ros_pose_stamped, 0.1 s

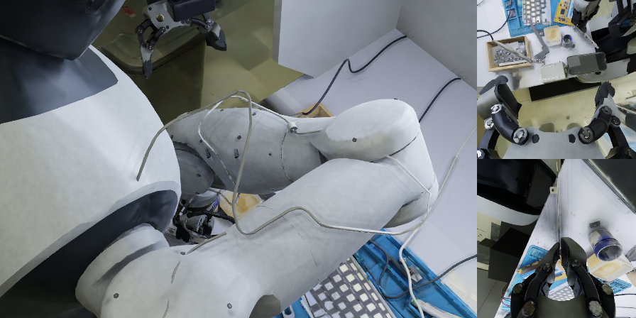R 206 46 23, -6 9 -99, 86 51 0, 1. L 337 222 188, -15 -70 -69, -98 21 0, 120. Camera -112 -478 1087, 36 45 -81, 78 -62 0
right_pose: {position: {x: 0.2065, y: 0.0457, z: 0.0228}, orientation: {x: -0.492, y: -0.869, z: -0.026, w: 0.047}}
right_gripper: {position: 0.0013}
left_pose: {position: {x: 0.3367, y: 0.2225, z: 0.1876}, orientation: {x: 0.578, y: -0.716, z: 0.246, w: 0.305}}
left_gripper: {position: 0.1202}

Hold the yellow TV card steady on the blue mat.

right_pose: {position: {x: 0.2064, y: 0.0459, z: 0.0227}, orientation: {x: -0.492, y: -0.869, z: -0.027, w: 0.047}}
right_gripper: {position: 0.0000}
left_pose: {position: {x: 0.3364, y: 0.2224, z: 0.1877}, orientation: {x: 0.578, y: -0.716, z: 0.246, w: 0.304}}
left_gripper: {position: 0.1167}
